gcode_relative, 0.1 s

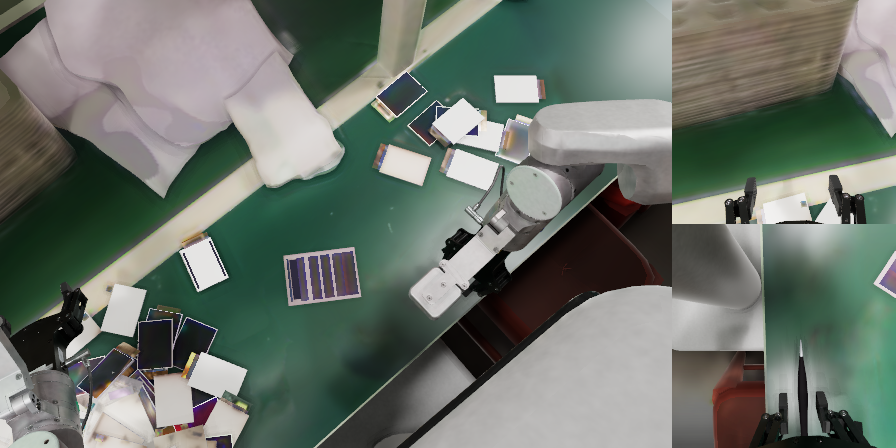R 182 -201 25, -1 27 -96, 100 4 0, 27. L 463 226 120, 80 -13 -59, -17 -99 -1, 70. Camera 138 54 844, 24 -20 -95, -65 -76 0

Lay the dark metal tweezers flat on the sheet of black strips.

T1 G91 G1 X-0.2 Y-0.1 Z-2.8 A0.1 B0.0 C0.0 S21.6
